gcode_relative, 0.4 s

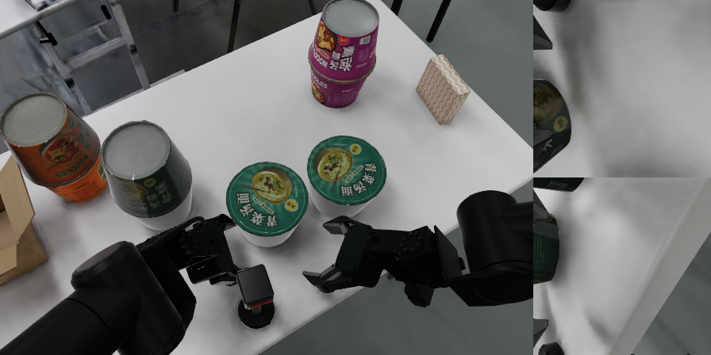R 405 -100 42, 55 43 -71, -62 79 0, 88. L 473 21 45, 11 -53 -84, 97 -13 21, 74. Camera 234 87 781, 41 -21 -89, -46 -89 0

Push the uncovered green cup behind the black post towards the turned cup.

T2 G91 G1 X0.0 Y-10.8 Z-0.8 A1.0 B8.2 C-5.1 S73.7
